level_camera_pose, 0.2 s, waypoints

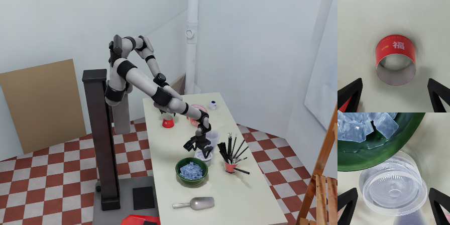R 179 1210 1365, 5 100 -5, -61 7 79, 89. L -2 1194 1734, 0 100 1, -95 -1 32, 83. Camera 1285, 0 56 83, 100 0 0
R545802591505600495439507579089 L499798684500600501405499532083

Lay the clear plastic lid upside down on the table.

R544803590503600494440507580090 L499798684500600501405499532084
